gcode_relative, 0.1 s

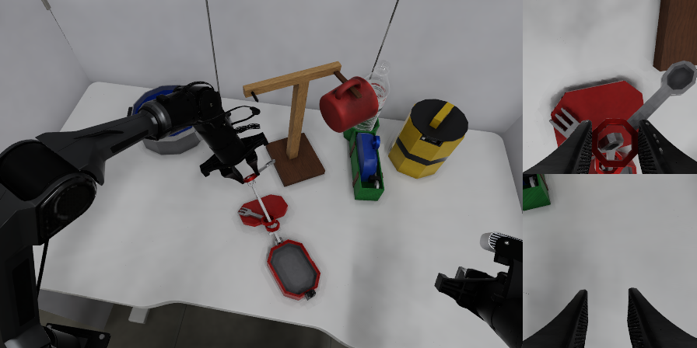R 208 -339 204, 61 -10 -79, -15 -99 0, 25. L 393 50 107, 2 -37 -93, 48 -81 33, 30. Camera 20 -46 716, 52 9 -85, 17 -98 0

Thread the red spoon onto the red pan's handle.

T1 G91 G1 X0.0 Y0.0 Z0.0 A0.0 B0.0 C0.0 S26.2
T2 G91 G1 X-4.6 Y-3.4 Z-2.9 A0.3 B-0.3 C0.1 S23.8
